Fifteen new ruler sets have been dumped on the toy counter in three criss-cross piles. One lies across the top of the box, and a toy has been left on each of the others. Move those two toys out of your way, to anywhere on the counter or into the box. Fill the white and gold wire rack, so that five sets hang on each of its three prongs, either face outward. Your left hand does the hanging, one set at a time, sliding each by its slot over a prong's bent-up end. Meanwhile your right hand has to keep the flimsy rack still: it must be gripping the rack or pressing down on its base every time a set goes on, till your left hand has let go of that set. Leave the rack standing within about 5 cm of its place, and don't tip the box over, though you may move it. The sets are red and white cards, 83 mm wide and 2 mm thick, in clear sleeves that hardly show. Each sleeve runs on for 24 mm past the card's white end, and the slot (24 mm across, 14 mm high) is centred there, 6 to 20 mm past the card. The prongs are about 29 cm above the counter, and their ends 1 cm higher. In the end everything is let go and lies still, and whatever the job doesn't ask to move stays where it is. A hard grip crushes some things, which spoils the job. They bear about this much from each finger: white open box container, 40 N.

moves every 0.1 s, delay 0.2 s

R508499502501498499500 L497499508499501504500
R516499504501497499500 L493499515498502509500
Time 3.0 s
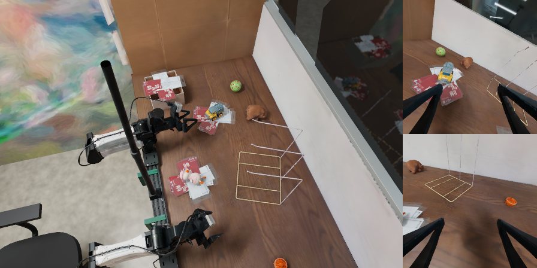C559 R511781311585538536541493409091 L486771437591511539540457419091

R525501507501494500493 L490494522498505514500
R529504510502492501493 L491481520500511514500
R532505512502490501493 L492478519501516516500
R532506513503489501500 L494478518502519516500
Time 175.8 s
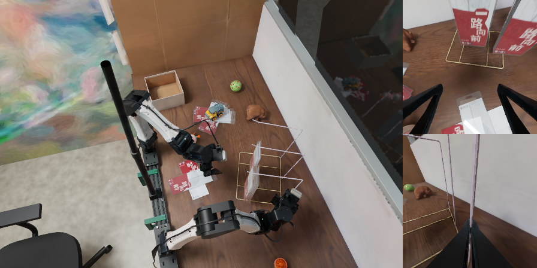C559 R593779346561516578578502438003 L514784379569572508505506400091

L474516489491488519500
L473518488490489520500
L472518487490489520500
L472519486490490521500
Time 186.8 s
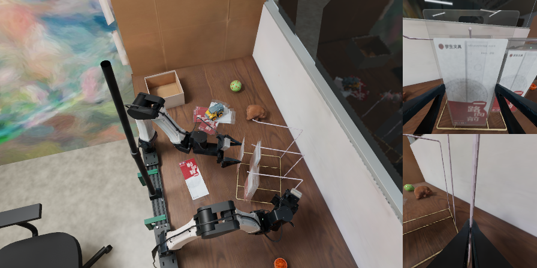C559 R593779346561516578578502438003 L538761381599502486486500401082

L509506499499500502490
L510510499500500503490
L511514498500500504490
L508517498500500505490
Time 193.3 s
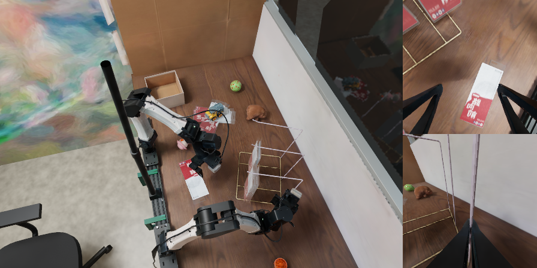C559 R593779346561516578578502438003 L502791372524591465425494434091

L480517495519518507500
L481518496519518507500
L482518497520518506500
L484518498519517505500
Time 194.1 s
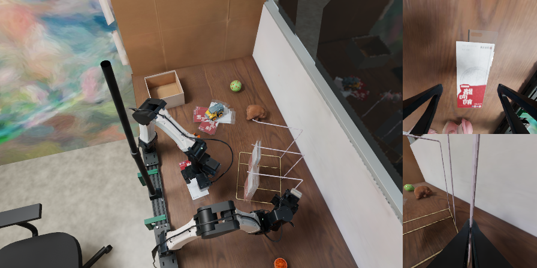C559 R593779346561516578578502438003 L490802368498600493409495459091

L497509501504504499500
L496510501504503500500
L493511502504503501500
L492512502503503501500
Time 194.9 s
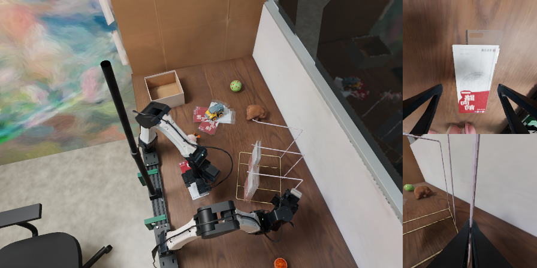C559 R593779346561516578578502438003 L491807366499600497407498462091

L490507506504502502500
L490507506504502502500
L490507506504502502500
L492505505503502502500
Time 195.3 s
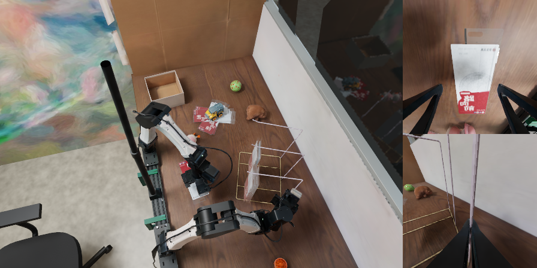C559 R593779346561516578578502438003 L490808366499600498407498463091

L495503503
L497501502
L498501501
hold
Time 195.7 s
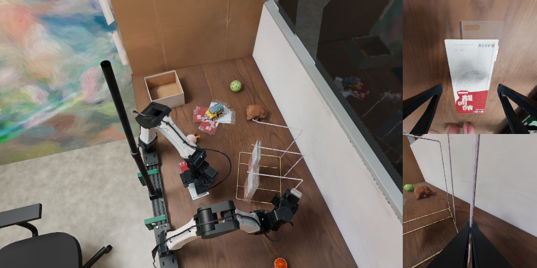C559 R593779346561516578578502438003 L489809367498600500407498463091

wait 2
L499506501
L498510501
L497513502
L499509500
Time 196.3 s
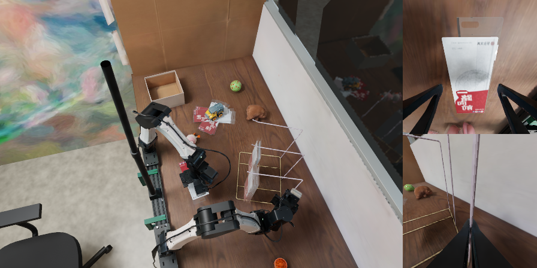C559 R593779346561516578578502438003 L488811368497600501407497464091

L500508500
L501507499
L501506499
L501506499
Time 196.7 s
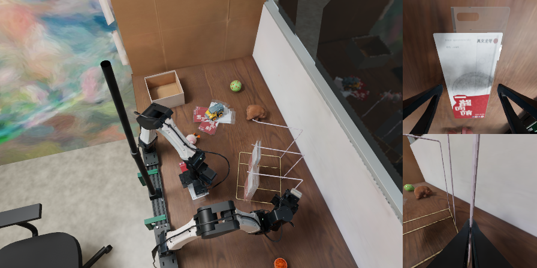C559 R593779346561516578578502438003 L487814368497600501407497464091

L501507498
L501506499
L501504499
L501504500
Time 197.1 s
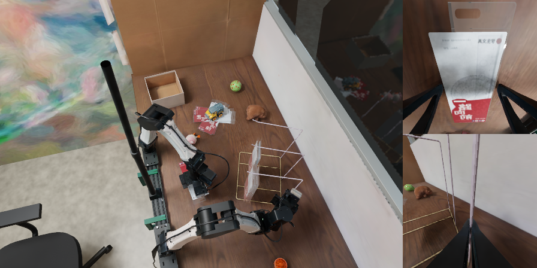C559 R593779346561516578578502438003 L487815368497600501407498464091

L500504500
L500504500
L500504500
L500504500
L500504500
L500504500
L500503500
L500504500
L500504500
L499503500
L499503500
L499503500500499500483
L499503500500499500483
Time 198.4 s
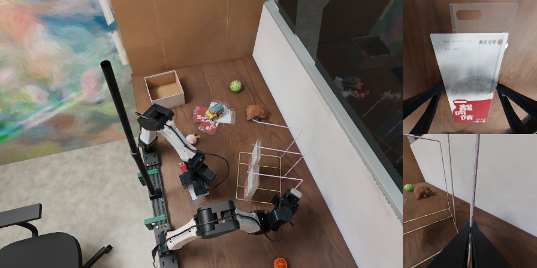C559 R593779346561516578578502438003 L488815368498600501407498464091

L497503501500499501491
L498503501500499501491
L497495501500499501491
L497487501
L498474500
L500462499
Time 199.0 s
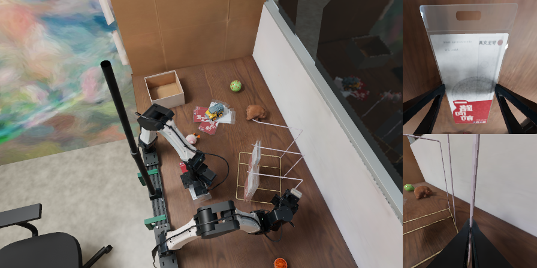C559 R593779346561516578578502438003 L488815368499600501407499464083

L511452497491493495490
L524444493483488488490
L529441493478484485490
L530443496477482486490
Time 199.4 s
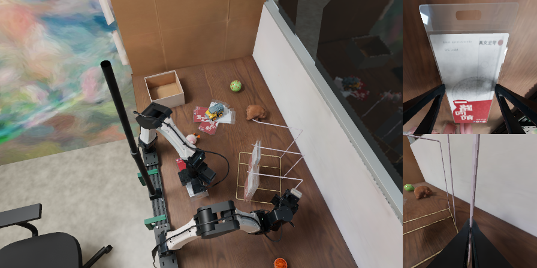C559 R593779346561516578578502438003 L485810371494600503407496463083

L527449498478483486490
L525454499478483486490
L522458501478483486490
L518461503479484487490
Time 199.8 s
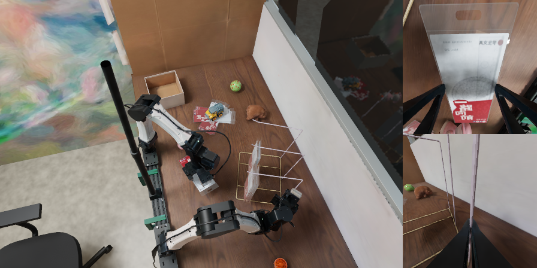C559 R593779346561516578578502438003 L494798371509598483414499448082

L518463504480484487490
L518464504480484486490
L518465505481484485490
L517465506481484485490
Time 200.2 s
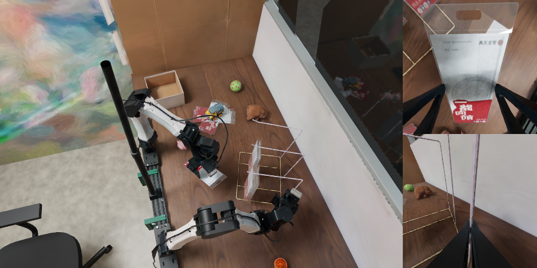C559 R593779346561516578578502438003 L502789372531589467425501434082

L517466507482484484490
L518466508483484484490
L517467509484484484490
L518468510484484483490
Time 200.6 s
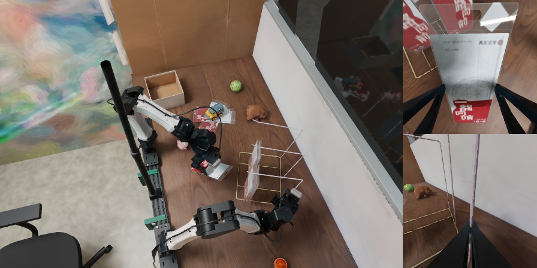C559 R593779346561516578578502438003 L509784373549577460435501424082

L519468512485484482490
L519469513487483482490
L520470515488482482490
L521470516489482481490
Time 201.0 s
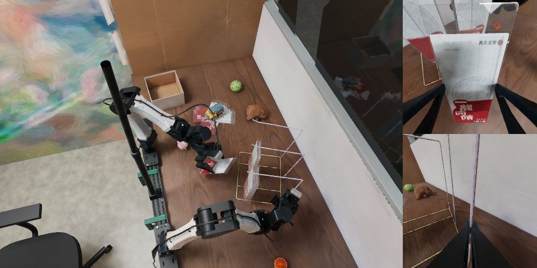C559 R593779346561516578578502438003 L516777374570557456447500415082

L521471515489482481490
L521474515490482482490
L521480515492482483490
L521483514493482483490
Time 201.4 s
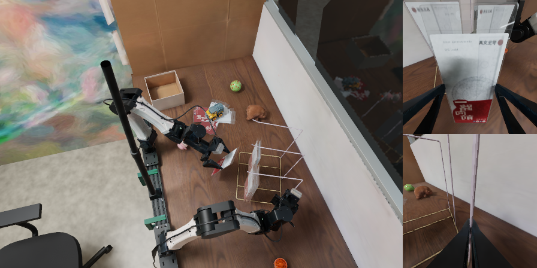C559 R593779346561516578578502438003 L524769377587533464461501408082

L514487511495486489490
L513488511496487490490
L513484510496488488490
L514484508496489488490
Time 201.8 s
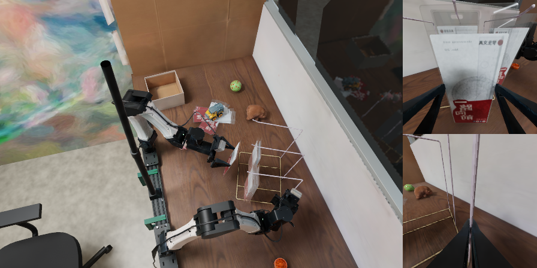C559 R593779346561516578578502438003 L529767379595519473473501404082

L509489507497491492490
L508489506498493495490
L508487504498495495490
L510485503498496495490
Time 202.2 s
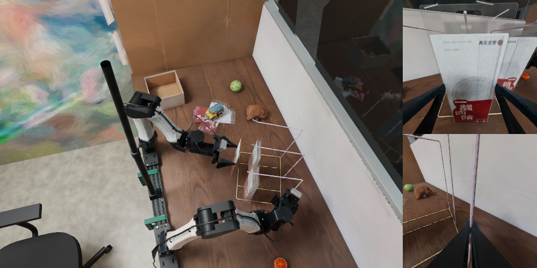C559 R593779346561516578578502438003 L533766381598509481481501402082

L512482501498497494490
L513478501497497493490
L513474501497497492490
L511474501497497493490
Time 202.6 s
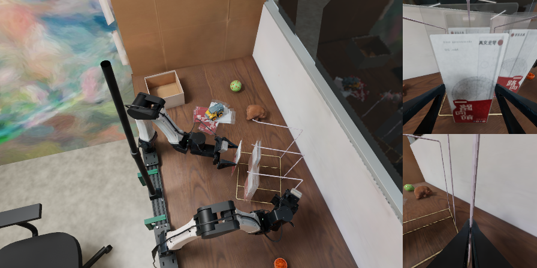C559 R593779346561516578578502438003 L535769381598509484483501401082

L508474501497498493490
L507474501497498493490
L507475500498498494490
L507476500498498494490
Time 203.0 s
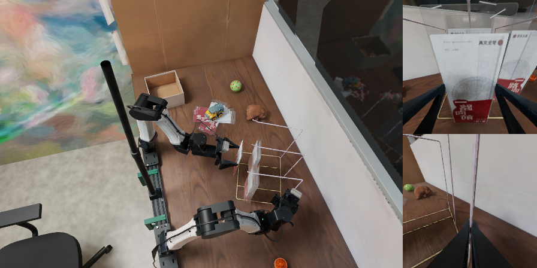C559 R593779346561516578578502438003 L536769381598508484484501401082

L505480501498498495490
L502487501499499497490
L500490501
L500491500
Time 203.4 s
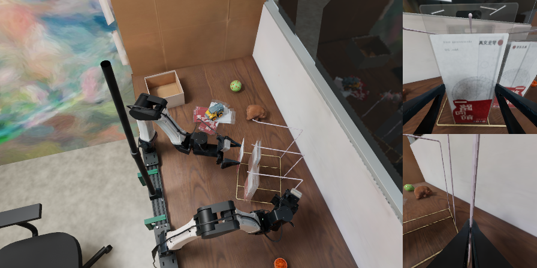C559 R593779346561516578578502438003 L538765381599504486486500401082

L499493500
L499494500
L499497500
hold
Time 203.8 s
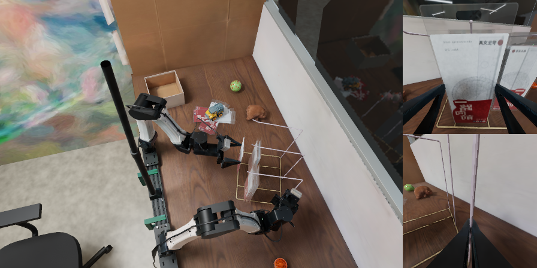C559 R593779346561516578578502438003 L538763381599502486486500401082

hold
hold
L504500500
L507500499
L508500498501501501490
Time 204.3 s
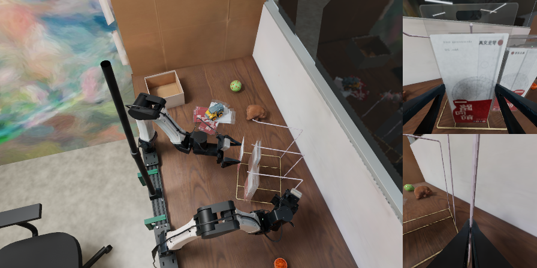C559 R593779346561516578578502438003 L538762381599502486486500401082

L509504497
L509508498502501503490
L510508499502501503490
L508512499502500503490
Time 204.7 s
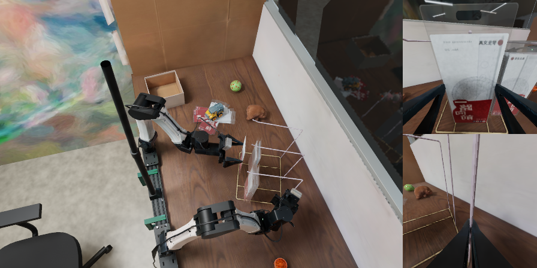C559 R593779346561516578578502438003 L540760380599501486486500401082

L506513500502500503490
L505515500501501503490
L504513500501501503490
L504513501501501503490
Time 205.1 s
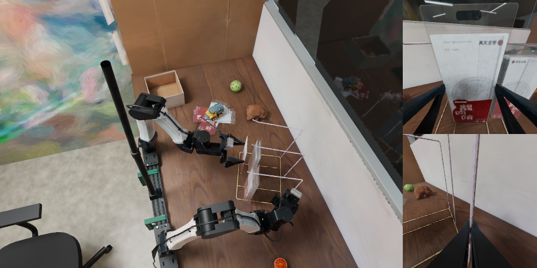C559 R593779346561516578578502438003 L541759380599501486486500401082

L504512501501501503490
L503510500
L502506499
L501503499
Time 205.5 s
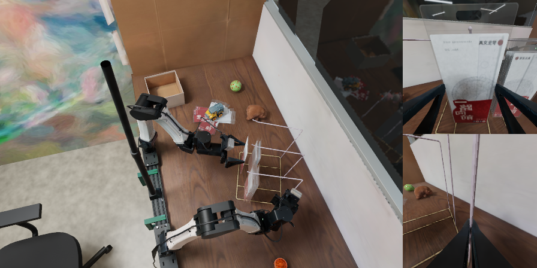C559 R593779346561516578578502438003 L542762380599503486486501401082

hold
hold
hold
L502500500
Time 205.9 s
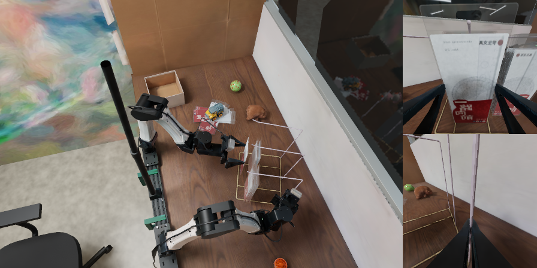C559 R593779346561516578578502438003 L542762380599504485485501401082

L504500500
L505501500
L506501500
L506501499
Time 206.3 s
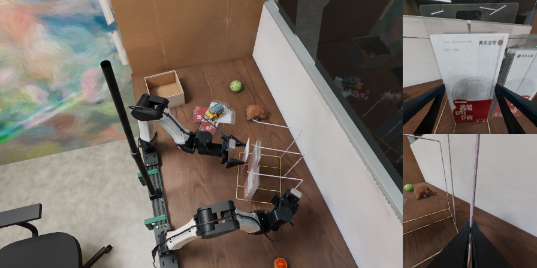C559 R593779346561516578578502438003 L543762380599504485485501401082

L505501499
L506503499
L507505499
L508506499
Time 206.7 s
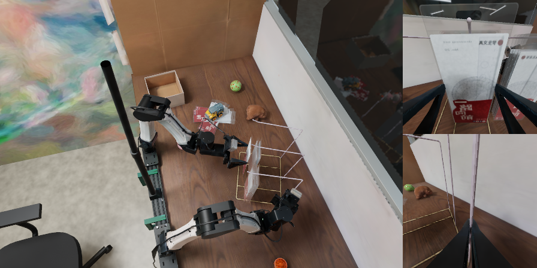C559 R593779346561516578578502438003 L545762380599504485485501401082

L508505499
L507503499
L506503499
L506504499
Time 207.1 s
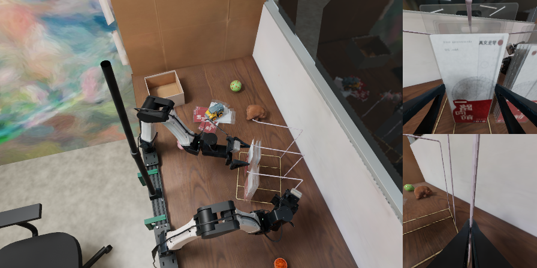C559 R593779346561516578578502438003 L548765379599505485485501401082

L506505499
L506505499
L503504500
L501503500
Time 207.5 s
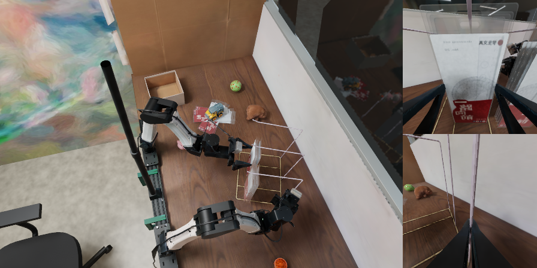C559 R593779346561516578578502438003 L550766379599504485485501401082

L499502500
L499502500
hold
L500502500
L499502500
L499502500
L499502500
